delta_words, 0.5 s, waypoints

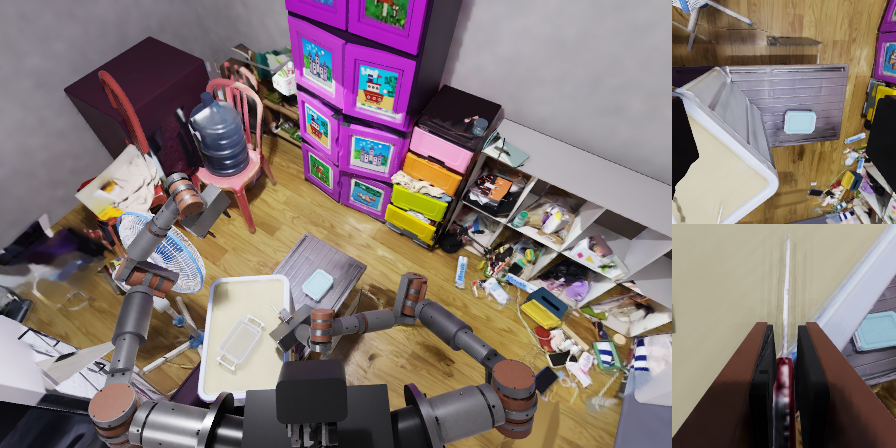R -169 1173 397, -45 74 49, 74 0 68, 9. L -377 996 647, 6 98 20, 53 -20 82, 71. Camera 1548, 0 84 54, 100 0 0

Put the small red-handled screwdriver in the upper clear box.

R left 58 up 99 near 13 ccw 24 close 9 L right 0 tipaway 0 open 1
